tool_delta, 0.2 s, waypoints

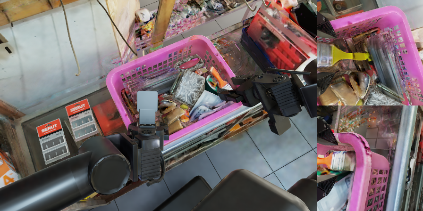R 231 693 345, -28 81 52, -82 8 -57, 57. L -30 691 204, -3 87 50, 100 3 0, 66. Camera 840, 0 93 37, 100 0 0

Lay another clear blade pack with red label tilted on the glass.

R502500503499500500499 L499500502500499500501
